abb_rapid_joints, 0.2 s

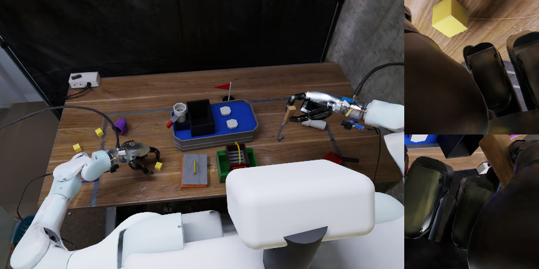R joints -82 -46 40 -132 17 -8 50, 399 -211 336, -6 91 -40, -100 -5 4, 15, tips 38 -145 240, 38 -168 240, 32 -137 143, 51 -142 133, 63 -144 118. L joints 62 67 12 -90 23 -41 -17, 436 275 49, -12 -33 -94, 95 -32 -1, 60, tips -48 132 237, -49 203 237, -17 148 143, 1 155 132, 19 160 122. Camera -149 142 1039, 58 -7 -81, -12 -99 0
T_ROB_R: MoveAbsJ [-81.6,-45.7,40.4,-132.3,16.9,-7.9,50.3], vmax, fine, tool0;
T_ROB_R: g_MoveTo 14.8;
T_ROB_R: Set_thumb [37.9,-144.8,239.9];
T_ROB_R: Set_index [38.4,-168.4,240.3];
T_ROB_R: Set_middle [31.6,-137.2,143.4];
T_ROB_R: Set_ring [50.8,-141.5,132.6];
T_ROB_R: Set_little [62.5,-143.7,118.3];
T_ROB_L: MoveAbsJ [62.3,67.1,11.5,-90.0,23.2,-40.9,-17.5], vmax, fine, tool0;
T_ROB_L: g_MoveTo 59.7;
T_ROB_L: Set_thumb [-47.8,131.6,237.1];
T_ROB_L: Set_index [-48.6,202.5,237.0];
T_ROB_L: Set_middle [-17.1,148.3,143.2];
T_ROB_L: Set_ring [0.9,155.3,131.8];
T_ROB_L: Set_little [18.8,160.2,121.8];

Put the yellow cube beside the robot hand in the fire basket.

T_ROB_R: g_MoveTo 0.0;
T_ROB_R: Set_thumb [38.0,-144.7,240.0];
T_ROB_L: MoveAbsJ [57.6,64.8,14.3,-86.1,25.8,-45.0,-17.7], vmax, fine, tool0;
T_ROB_L: g_MoveTo 50.2;
T_ROB_L: Set_thumb [-47.0,133.8,237.0];
T_ROB_L: Set_index [-48.0,200.9,237.0];
